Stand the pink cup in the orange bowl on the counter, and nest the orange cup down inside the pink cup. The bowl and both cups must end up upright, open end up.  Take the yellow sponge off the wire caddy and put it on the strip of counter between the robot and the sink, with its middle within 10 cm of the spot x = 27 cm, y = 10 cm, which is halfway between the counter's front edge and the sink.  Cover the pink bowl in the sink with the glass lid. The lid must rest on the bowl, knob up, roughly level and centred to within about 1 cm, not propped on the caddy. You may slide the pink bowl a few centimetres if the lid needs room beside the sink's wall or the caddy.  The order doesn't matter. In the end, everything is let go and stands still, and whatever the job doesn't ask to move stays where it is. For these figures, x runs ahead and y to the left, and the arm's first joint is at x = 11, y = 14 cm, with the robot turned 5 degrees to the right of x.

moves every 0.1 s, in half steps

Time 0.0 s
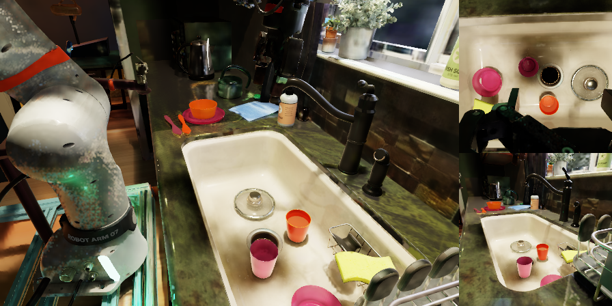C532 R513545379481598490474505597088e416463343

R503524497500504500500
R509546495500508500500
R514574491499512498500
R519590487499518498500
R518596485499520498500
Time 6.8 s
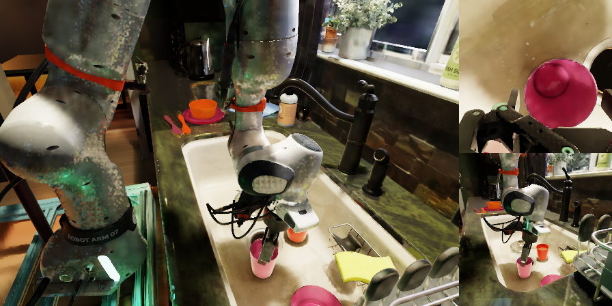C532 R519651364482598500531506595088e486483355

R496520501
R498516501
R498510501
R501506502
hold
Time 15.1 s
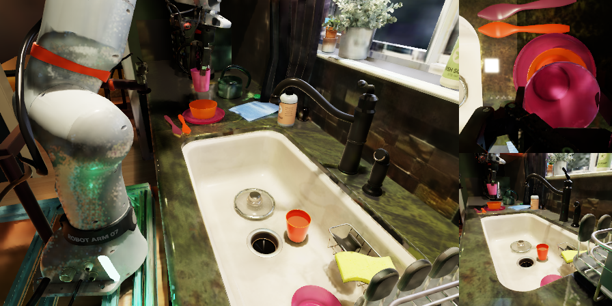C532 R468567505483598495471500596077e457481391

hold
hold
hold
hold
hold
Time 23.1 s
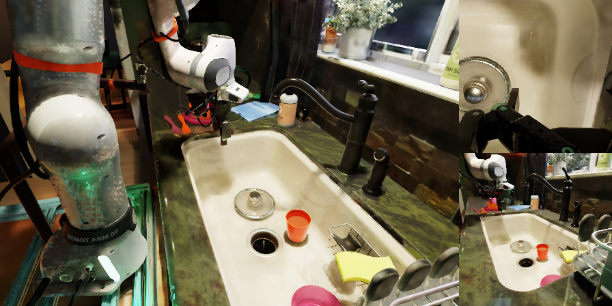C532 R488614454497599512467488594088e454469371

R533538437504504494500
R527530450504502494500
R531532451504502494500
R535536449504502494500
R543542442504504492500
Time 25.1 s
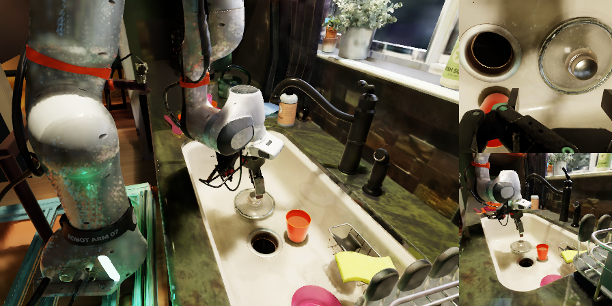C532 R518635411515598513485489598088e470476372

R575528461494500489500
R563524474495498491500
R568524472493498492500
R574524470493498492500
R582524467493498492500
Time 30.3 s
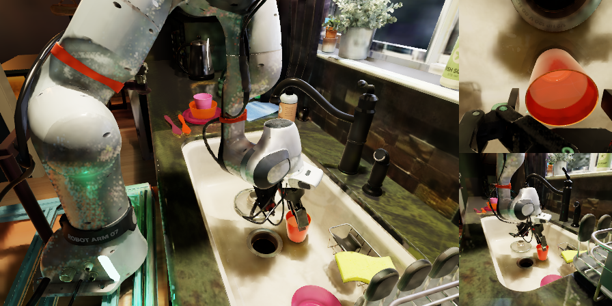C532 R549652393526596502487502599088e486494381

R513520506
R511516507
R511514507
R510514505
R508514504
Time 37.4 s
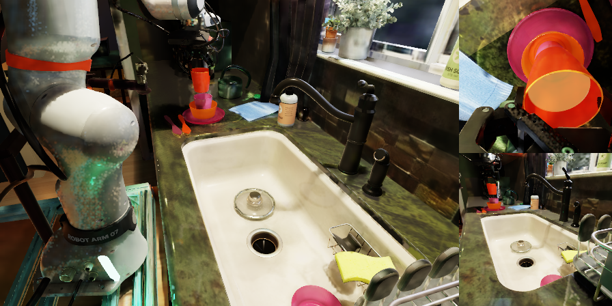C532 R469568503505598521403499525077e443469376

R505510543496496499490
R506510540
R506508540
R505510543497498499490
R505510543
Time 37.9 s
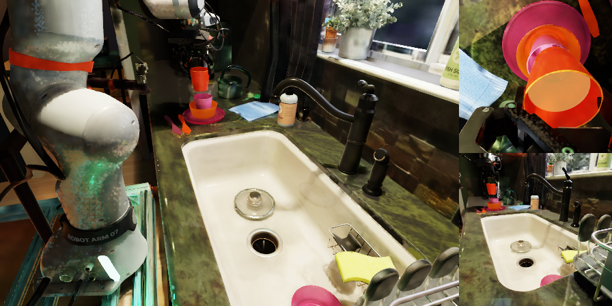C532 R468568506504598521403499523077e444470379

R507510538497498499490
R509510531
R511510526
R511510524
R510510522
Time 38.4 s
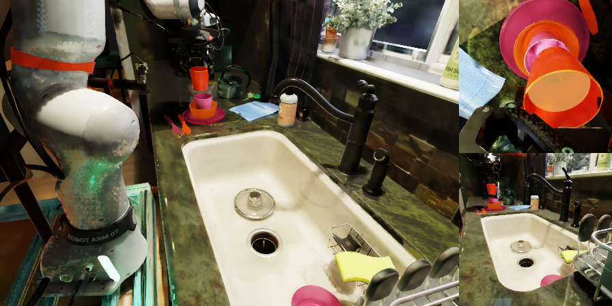C532 R467568508504598521402499522077e445471381

R509508520
R509508520
R507506514
R505502509
R501500504
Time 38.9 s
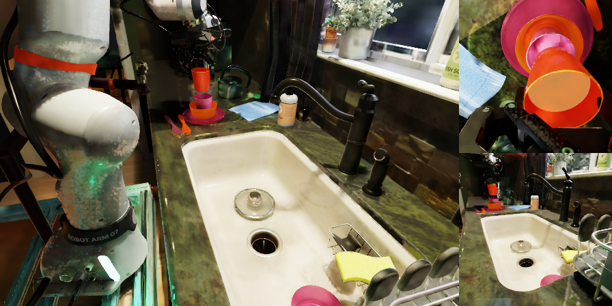C532 R469569511504598520402500521077e447473384

hold
R499496496
R501496496
R502498495
R502498495
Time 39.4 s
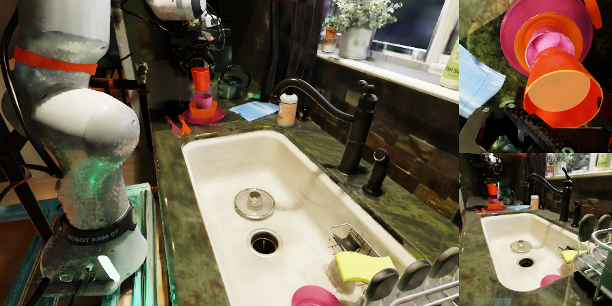C532 R469569511504598520403500522077e447473384

R501498496
R500498494
R498498494
R498498494
R501516497
R504534499
R504552501
R502564506
R500566513
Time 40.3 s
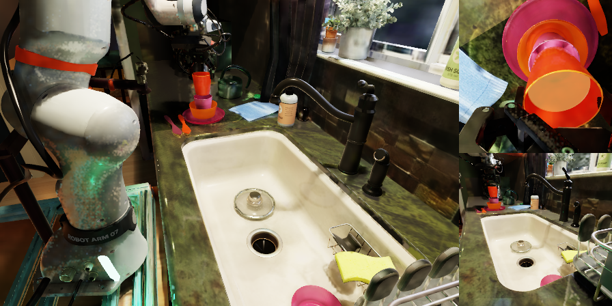C532 R469574510505598518403501522077e447474385

R498564513
R498558513
R498552513507500502490
R500538513507500502490
R500534511
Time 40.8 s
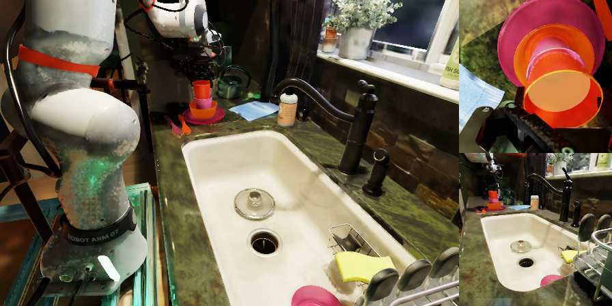C532 R469582510505598518403500522077e449476388

R500532511
R499532509
R499528509
R499528509
R499528509
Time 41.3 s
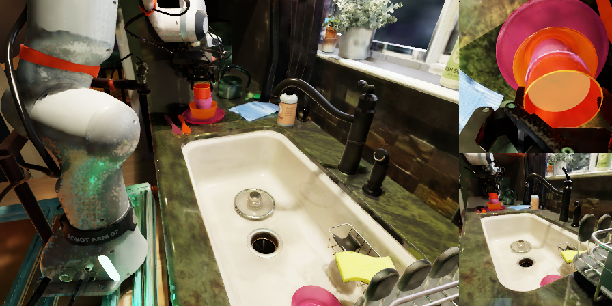C532 R469586510504598519403500522077e449476389

R499530509
R498530507
R499526509
R499520509
R500514511
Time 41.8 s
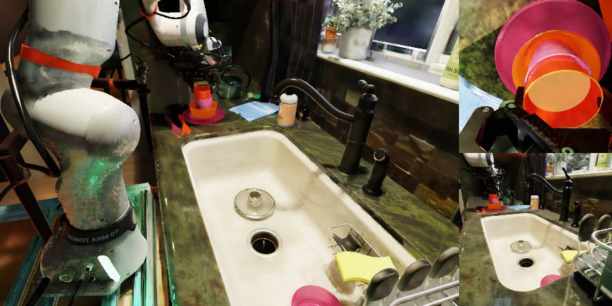C532 R469588509504598519403500522077e450477389

R498512511
R498512511
R500512511
R499510509
R499508504
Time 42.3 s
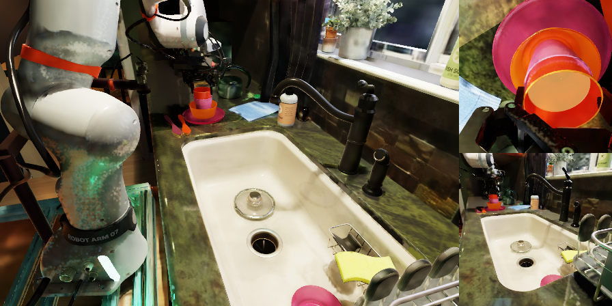C532 R469589510504598520403500522077e450477390

R501504502
hold
hold
hold
R500498500500500500514
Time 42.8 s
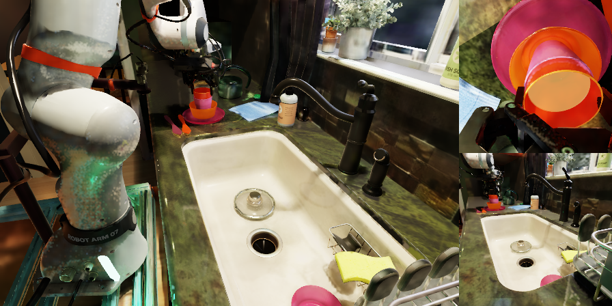C532 R469590511504598521403499522077e450478390

R500496500500500500511
R500496500500500500511
R500498500500500500505
R499498498
R500498500
R500498500
R499498498
R499498498
R499498498
R499498498
R499498498
R499498498
R501472497
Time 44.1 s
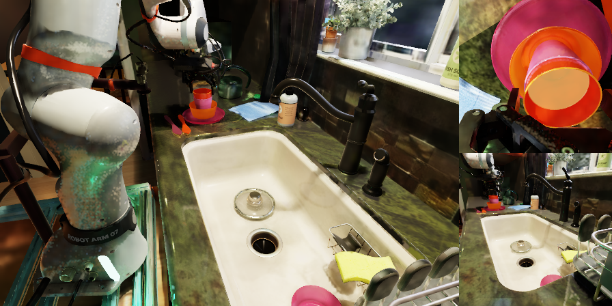C532 R469590511504598521403499522088e450477389

R501446497
R506428468498486494500
R508420438496474489500
R512436409495462485500
R513458387494458483500
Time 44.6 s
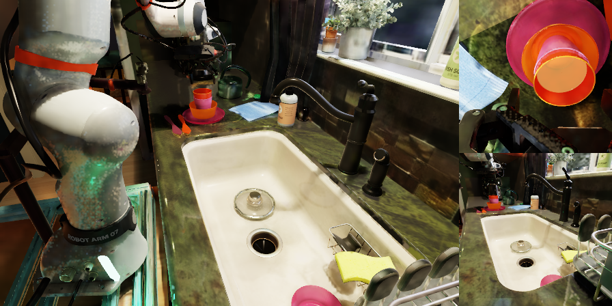C532 R471578506508597523401506512088e447472382

R510480390493462487500
R510490390493462487500
R511496394496462489500
R513496398498462488500
R517498397499464490500
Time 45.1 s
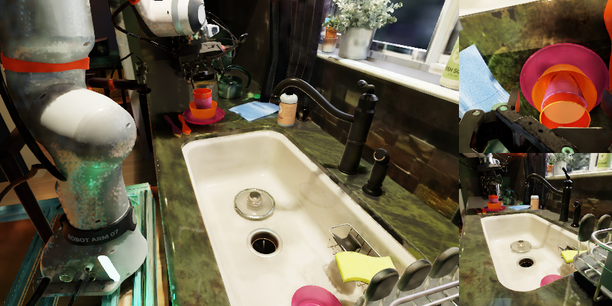C532 R475576489512597521402515490088e441466370

R520500393499464490500
R522502393498464488500
R517500416499472492500
R519502415499474492500
R521506414499474492500
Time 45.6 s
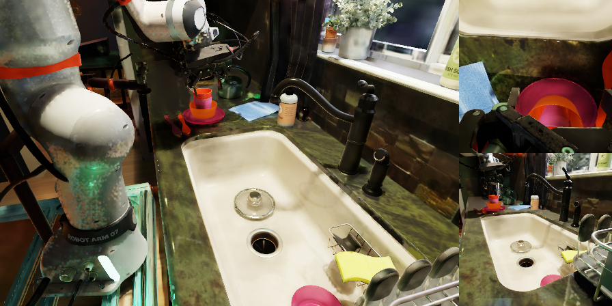C532 R479577473515597521406521472088e434463360

R527510408497472492500
R523508422500478494500
R525508421500480494500
R527512420500480494500
R531516413498478494500
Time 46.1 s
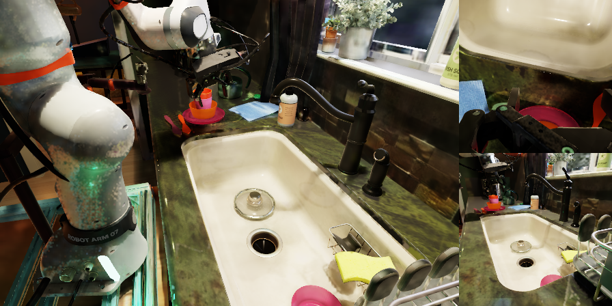C532 R484580458517596520412524460088e430462352

R525512427498482494500
R527514427501482496500
R529516426501482496500
R532522417501482496500
R527518431501486496500
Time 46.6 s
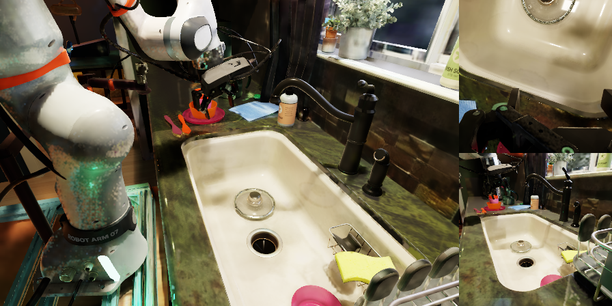C532 R490585444518596519416525451088e428461347

R529520431501488496500
R530522430499488496500
R537526423499486496500
R532520436499488496500
R534522435501490496500
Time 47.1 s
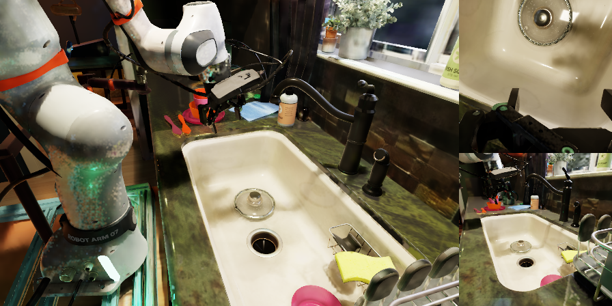C532 R495591432518597518419525447088e428461343

R537526432501490496500
R543530423501490496500
R537524436499492496500
R539526435499492496500
R541528435499492496500
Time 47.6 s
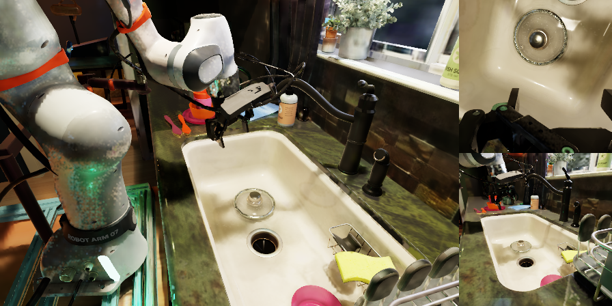C532 R500596421519597518421526445088e429461342

R546534426498492494500
R542530439499492496500
R544534438496492495500
R549536436496492495500
R555540428495492493500
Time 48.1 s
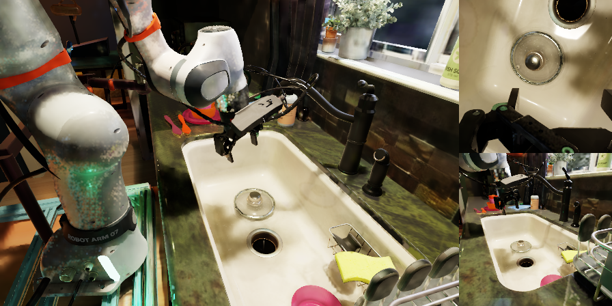C532 R507601408521596517423527442088e432461342

R548536438496494495500
R549536436494492496500
R553536433494492494500
R560536424493490492500
R551532435494492494500
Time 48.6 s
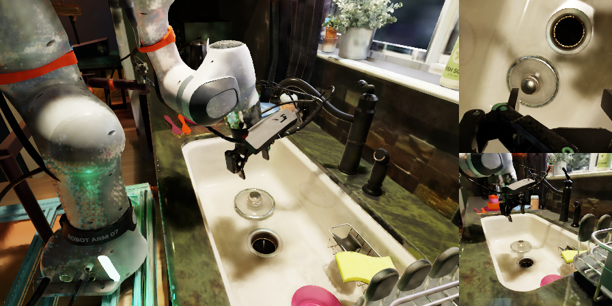C532 R515606396523596516425528440088e438462344

R554532432491490493500
R558532431489490493500
R566532424488488491500
R560528436489490493500
R566528434488488491500
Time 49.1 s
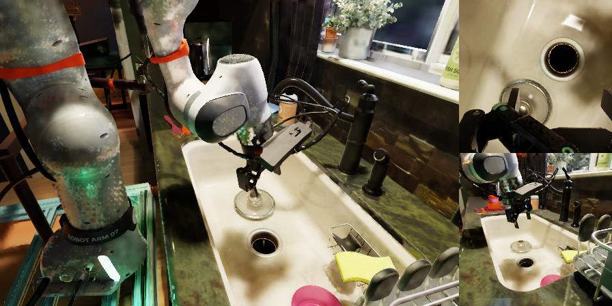C532 R522611384526596512429527436088e444462347

R571528430487486492500
R578530421484486491500
R569526431485488493500
R571524430485486493500
R573524430482484491500
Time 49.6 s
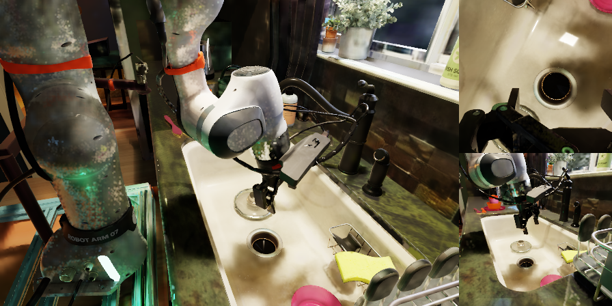C532 R531614372529595507434526430088e452464349

R580524425480480490500
R569522442481482494500
R572520441478480493500
R577518437476478493500
R584518426474476492500
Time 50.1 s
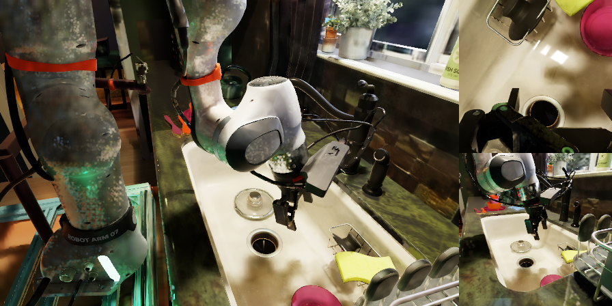C532 R540616361532595501442520421088e459467352

R573516436478480493500
R577514435476478493500
R578514432475474496500
R581512429473474497500
R570510435475478496500
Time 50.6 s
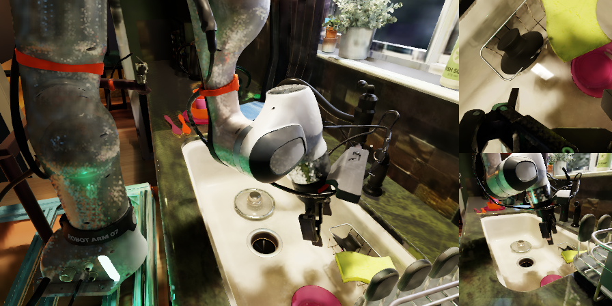C532 R551618351535594494452512413088e466470355

R564510441478480497500
R557508450478482499500
R553506458480482498500
R549504459483484500500
R544504461483486500500
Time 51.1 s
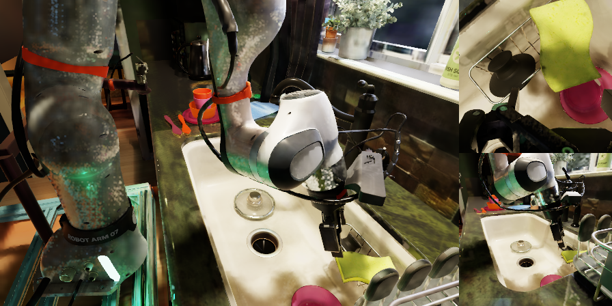C532 R558618345536592489460505409088e470472357

R535504466487488500500
R531504468487490500500
R530504470487490500500
R532502470487490500500
R532502470487490500500
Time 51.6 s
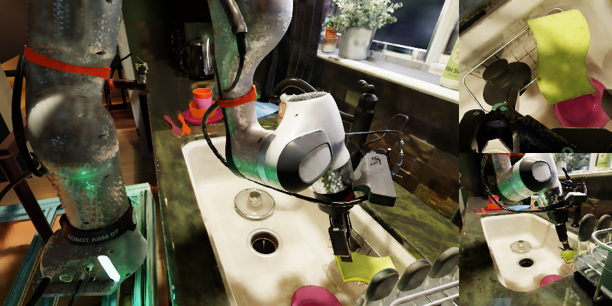C532 R561618342537592487464501407088e472474358

R530502470488492502500
R525502474490494501500
R519504476490494501500
R516504479492494501500
R515504482492496501500e512508498
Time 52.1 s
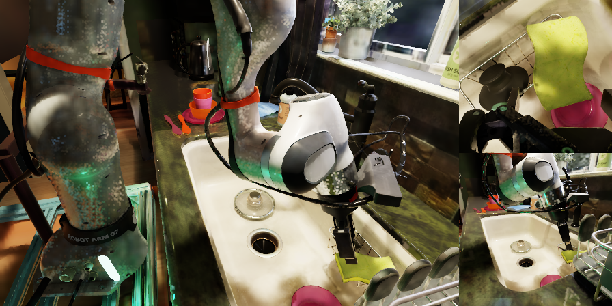C532 R562618341537592485466499406088e473474358

R517502483492496501500
R516502484
R512500487
R507502495
hold
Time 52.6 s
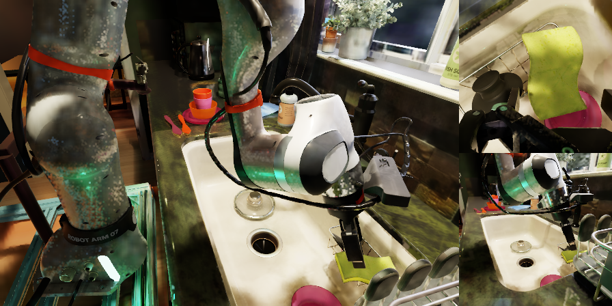C532 R564618338537591483467496406088e475475358

R497502503
R497500503
R497500503
hold
hold
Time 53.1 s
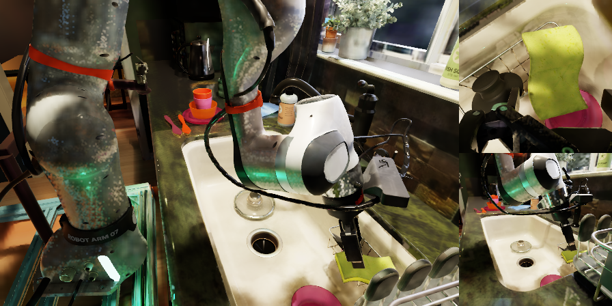C532 R564619339537591483467496406088e475476358

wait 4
R505508496503496501500
R510518492503490501500
R518526485500486500500
R525530481499482498500
R527538486499482498500
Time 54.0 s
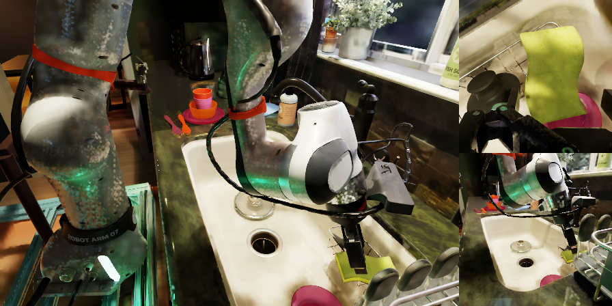C532 R565621337537592485470496405088e478477356

R525544493499484498500
R522536496499488498500
R519532500499490498500
R517528500501492497500
R515520501501492497500
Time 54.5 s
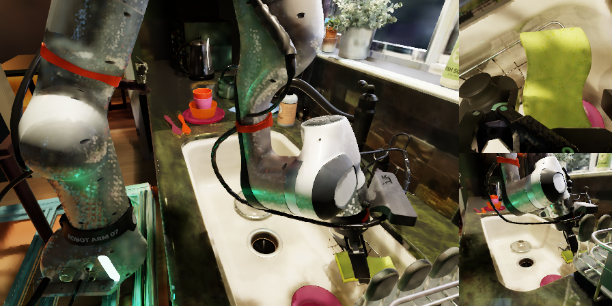C532 R567627336537592486474496404088e484482357

R513520500501494497500
R513520500
R513516500
R513518500
R513520500
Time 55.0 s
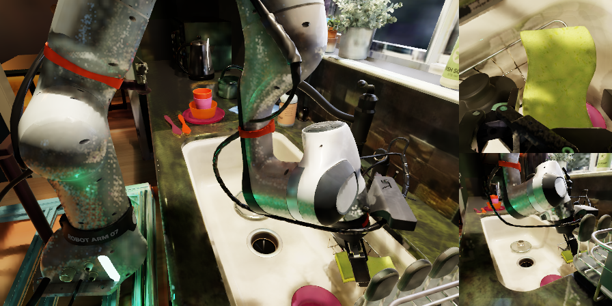C532 R568629336537592486475495403088e486484358

R513518500
R513514500
R513510500
R511506500
R511504500
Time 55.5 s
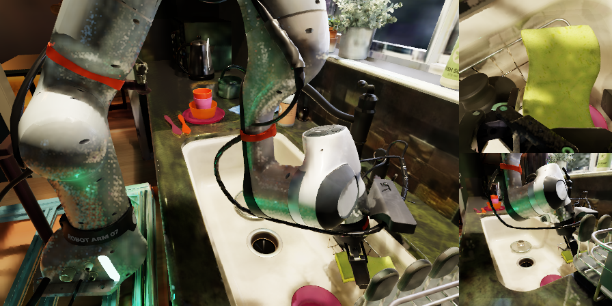C532 R568631336537592486476495403088e487485358

R509504501
R508504499
R506502498
R503500497
hold
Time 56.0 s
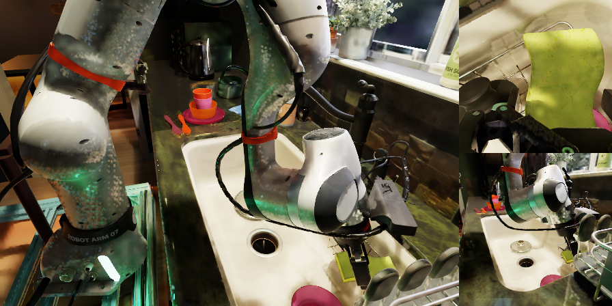C532 R569632336538591487475497403088e488487359

hold
hold
hold
hold
hold
R498498501500500500460
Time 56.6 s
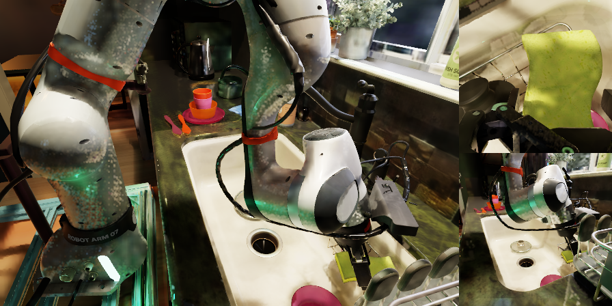C532 R570632336539591487476496403086e489487359

R498498501500500500460
R498498501500500500460
R498498501500500500460
R496498501500500500460
R496498501500500500460
